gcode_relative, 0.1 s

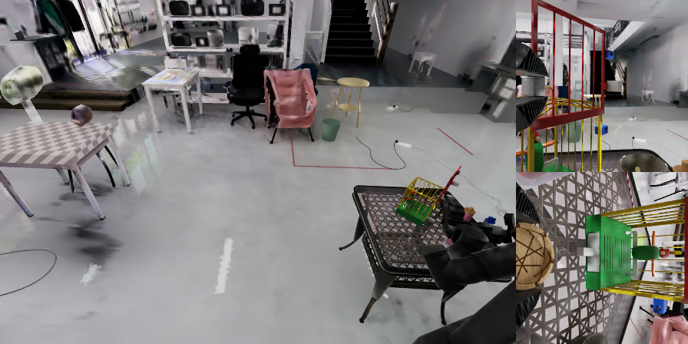R 335 -106 58, 81 38 -45, 42 -91 0, 68. L 416 42 244, 81 -58 0, 0 0 -100, 22. Camera -163 1197 1055, 77 -23 -59, -29 -96 0

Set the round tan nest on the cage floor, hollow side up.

T1 G91 G1 X12.4 Y7.8 Z2.4 A0.0 B0.0 C0.0 S26.3
T2 G91 G1 X0.0 Y0.0 Z0.0 A0.0 B0.0 C0.0 S0.0
